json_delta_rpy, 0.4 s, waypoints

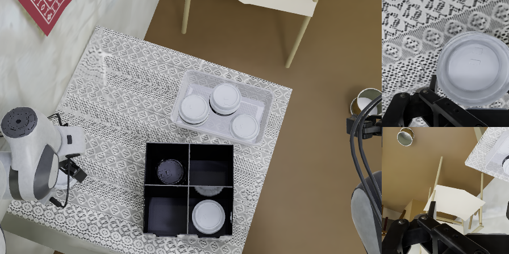R 351 -356 392, 48 0 -88, -3 100 -2, 88. L 381 310 27, -1 -1 -100, 64 77 -2, 87. Camera 76 5 1221, 31 -2 -95, -5 -100 0

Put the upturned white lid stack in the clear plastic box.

{"left": {"position": {"x": -10.5, "y": 6.8, "z": 3.9}, "rotation": {"roll": 0.4, "pitch": -0.8, "yaw": 0.1}, "grip": 1.00}}
